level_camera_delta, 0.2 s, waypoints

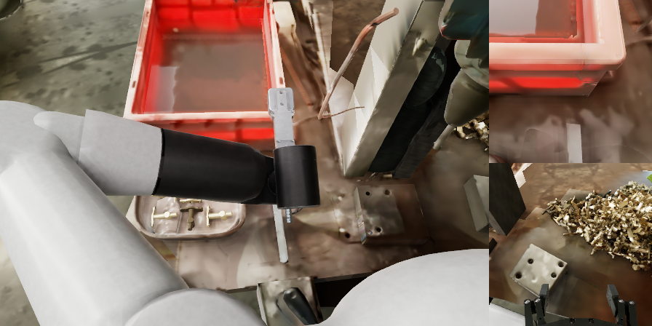R 645 480 260, -29 59 75, 94 1 35, 69. L 65 682 369, -3 90 44, 100 0 8, 16. Camera 705, 1 85 53, 100 -1 0

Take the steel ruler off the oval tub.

L500504501500500500484
